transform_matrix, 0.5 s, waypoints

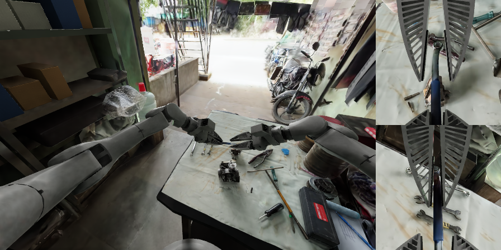R 584 -220 137, 44 63 -64, 89 -18 42, 29. L 598 -154 135, 15 -75 -64, -88 19 -43, 11. Base. Camera 53 26 649, 81 -1 -59, -1 -100 0
right matrix: -0.151 0.887 0.437 0.584 0.755 -0.182 0.630 -0.220 0.638 0.425 -0.642 0.137; gripper: 0.029
left matrix: -0.441 -0.885 0.151 0.598 -0.630 0.185 -0.754 -0.154 0.639 -0.428 -0.639 0.135; gripper: 0.011
base: 0.000 0.000 0.000

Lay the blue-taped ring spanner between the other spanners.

right matrix: -0.144 0.887 0.439 0.571 0.752 -0.191 0.631 -0.243 0.643 0.421 -0.639 0.157; gripper: 0.030
left matrix: -0.094 -0.919 0.384 0.625 -0.690 -0.218 -0.691 -0.101 0.718 -0.329 -0.613 0.126; gripper: 0.000
